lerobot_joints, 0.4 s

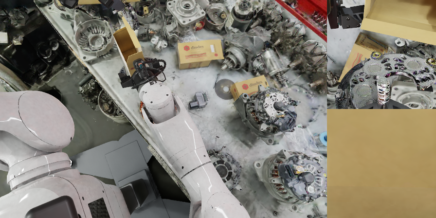R joints -22 -104 -11 -73 71 20 -1, 256 409 77, -1 86 -50, 100 0 0, 79. L joints 71 78 -38 -116 54 -34 42, 266 454 320, 47 -9 -88, -13 98 -16, 8. Camera 193 39 762, 12 26 -96, 91 -42 0
{"right_j1.pos": -22.5, "right_j2.pos": -104.3, "right_j3.pos": -10.9, "right_j4.pos": -72.6, "right_j5.pos": 71.0, "right_j6.pos": 19.8, "right_j7.pos": -1.2, "right_grip.pos": 99, "left_j1.pos": 71.0, "left_j2.pos": 78.0, "left_j3.pos": -38.1, "left_j4.pos": -116.4, "left_j5.pos": 54.2, "left_j6.pos": -34.4, "left_j7.pos": 42.4, "left_grip.pos": 10}

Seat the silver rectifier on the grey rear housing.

{"right_j1.pos": -20.7, "right_j2.pos": -99.3, "right_j3.pos": -9.6, "right_j4.pos": -79.7, "right_j5.pos": 72.4, "right_j6.pos": 22.0, "right_j7.pos": -3.3, "right_grip.pos": 100, "left_j1.pos": 74.3, "left_j2.pos": 79.4, "left_j3.pos": -40.7, "left_j4.pos": -118.0, "left_j5.pos": 42.9, "left_j6.pos": -35.0, "left_j7.pos": 35.3, "left_grip.pos": 0}
